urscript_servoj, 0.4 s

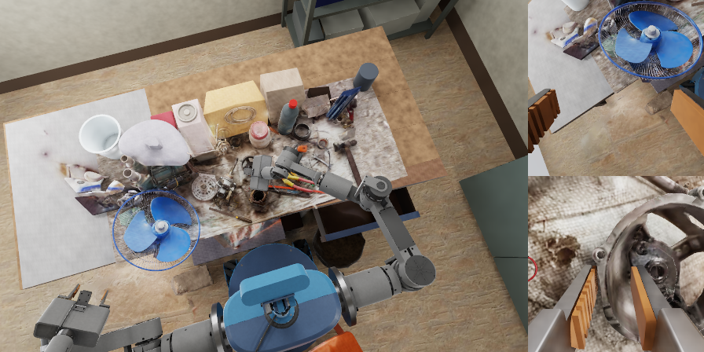R joints 7 94 -42 80 56 -21, 515 -37 32, 33 31 -89, 90 -40 19, 20. L joints -104 6 -115 -125 132 -9, 213 492 420, 55 -3 -83, -50 -81 -30, 68. Camera 175 3 1348, 23 -7 -97, -28 -96 0
servoj([0.1139, 1.6483, -0.7304, 1.3997, 0.9794, -0.3635]) # right
rq_move(180) # right
servoj([-1.8065, 0.0991, -2.0024, -2.1862, 2.3095, -0.1656]) # left
rq_move(0) # left

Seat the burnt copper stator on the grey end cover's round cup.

servoj([0.2098, 1.5897, -0.8456, 1.4583, 1.0632, -0.2921]) # right
rq_move(113) # right
